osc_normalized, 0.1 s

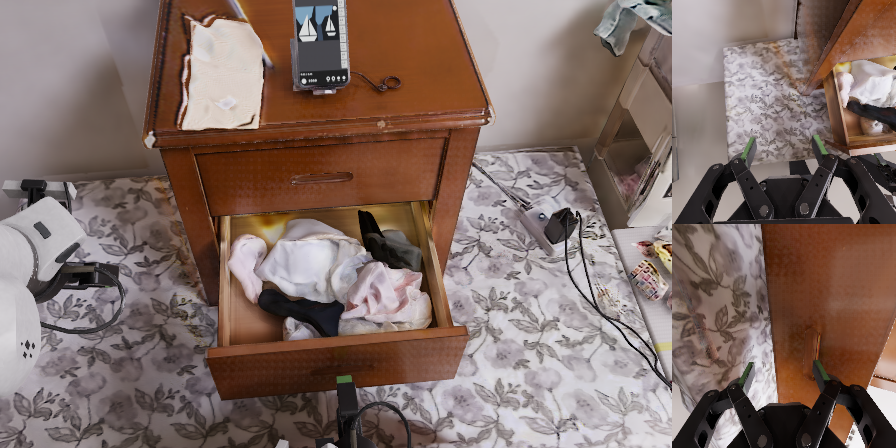R 246 -8 155, 87 6 -49, 49 3 87, 91. L 345 367 380, 46 0 -89, -1 -100 -1, 90. Camera -118 15 1123, 60 -1 -80, -2 -100 0

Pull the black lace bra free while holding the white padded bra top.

[0.000, 0.000, -0.002, 0.000, 0.000, 0.000, -1.00, 0.000, 0.000, 0.000, 0.000, 0.000, 0.000, -0.99]
